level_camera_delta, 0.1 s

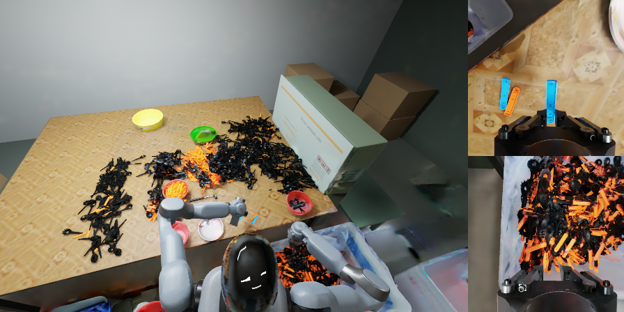R 416 1304 450, 10 99 2, 28 -1 -96, 24. L 97 1227 656, 16 90 40, -93 0 37, 12. Camera 1310, 2 71 70, 100 -3 0

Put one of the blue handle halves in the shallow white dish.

R500500500500500500501 L470503487499498501488
